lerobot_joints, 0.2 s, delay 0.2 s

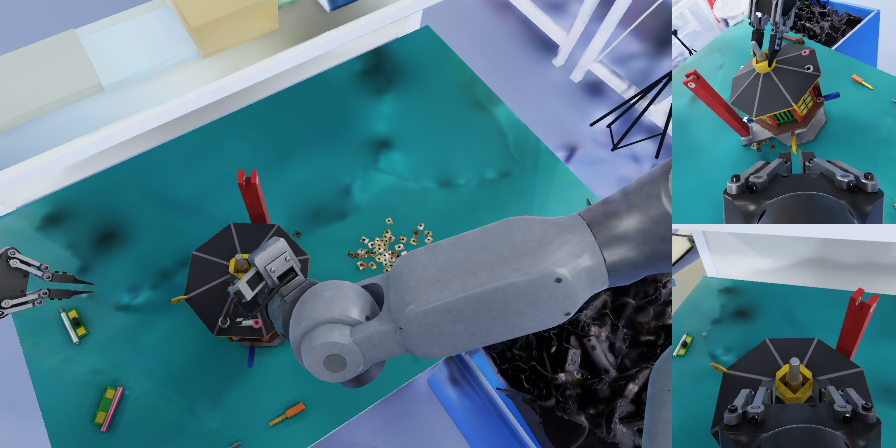R joints 42 69 -82 120 130 -4 50, 450 122 224, 57 42 -71, 59 -81 0, 40. L joints -65 -10 109 -82 -46 -31 72, 436 347 245, 9 -71 -70, -92 20 -32, 10. Camera 167 11 906, 45 -5 -89, -12 -99 0
{"right_j1.pos": 41.9, "right_j2.pos": 68.7, "right_j3.pos": -82.4, "right_j4.pos": 119.6, "right_j5.pos": 129.8, "right_j6.pos": -4.4, "right_j7.pos": 50.0, "right_grip.pos": 45, "left_j1.pos": -64.6, "left_j2.pos": -10.1, "left_j3.pos": 108.8, "left_j4.pos": -81.6, "left_j5.pos": -45.9, "left_j6.pos": -31.3, "left_j7.pos": 72.1, "left_grip.pos": 11}

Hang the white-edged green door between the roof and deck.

{"right_j1.pos": 42.3, "right_j2.pos": 68.3, "right_j3.pos": -82.2, "right_j4.pos": 120.5, "right_j5.pos": 130.1, "right_j6.pos": -4.3, "right_j7.pos": 50.4, "right_grip.pos": 61, "left_j1.pos": -64.6, "left_j2.pos": -10.1, "left_j3.pos": 108.8, "left_j4.pos": -81.6, "left_j5.pos": -45.9, "left_j6.pos": -31.3, "left_j7.pos": 72.1, "left_grip.pos": 10}
